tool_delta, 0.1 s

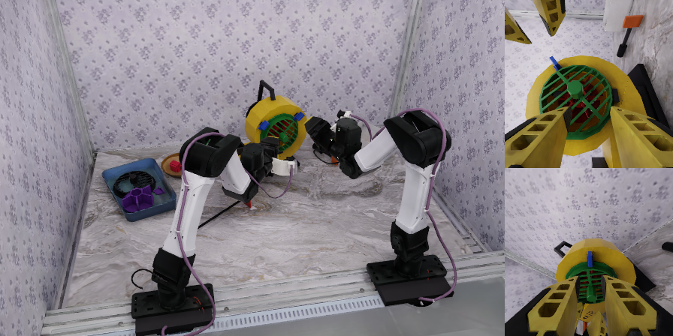R 182 716 1223, -44 -1 90, 53 80 27, 27. L 73 792 1205, 42 3 91, 2 100 -4, 50. Camera 941, 0 58 81, 100 0 0

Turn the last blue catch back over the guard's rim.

L511480451505501498501
